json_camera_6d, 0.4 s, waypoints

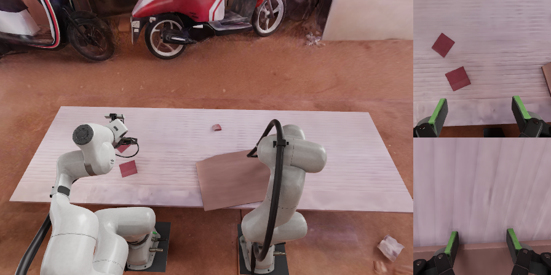R 438 188 1382, 2 55 84, 16 82 -55, 72. L -390 22 1023, 1 9 100, 100 2 -1, 91. Camera 1254, 0 -56 -83
{"right": {"position": [0.438, 0.188, 1.382], "rotation": [0.986, -0.149, 0.072, 0.164, 0.822, -0.545], "gripper": 0.072}, "left": {"position": [-0.390, 0.022, 1.023], "rotation": [0.016, -0.996, 0.091, 1.000, 0.015, -0.011], "gripper": 0.091}}

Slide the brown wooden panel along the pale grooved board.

{"right": {"position": [0.390, 0.211, 1.362], "rotation": [0.988, -0.117, 0.098, 0.152, 0.816, -0.558], "gripper": 0.072}, "left": {"position": [-0.390, 0.022, 1.023], "rotation": [0.016, -0.996, 0.091, 1.000, 0.015, -0.011], "gripper": 0.091}}
